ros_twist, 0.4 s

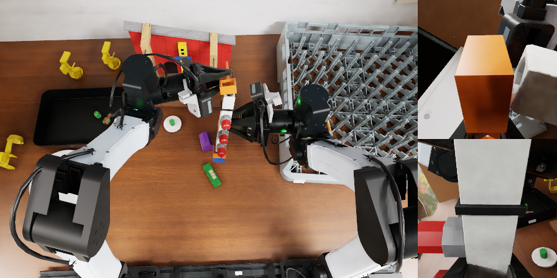R 342 -25 200, 6 100 -3, 95 -6 -31, 24. L 416 -24 271, 16 -99 4, -52 -12 -85, 20. Camera 70 27 792, 36 -1 -93, -4 -100 0

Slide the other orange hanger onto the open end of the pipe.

right_twist: {linear: {x: 0.000, y: 0.000, z: 0.000}, angular: {x: 0.00, y: 0.00, z: 0.00}}
right_gripper: {position: 0.012}
left_twist: {linear: {x: -0.004, y: -0.001, z: -0.014}, angular: {x: 0.00, y: 0.00, z: 0.00}}
left_gripper: {position: 0.008}
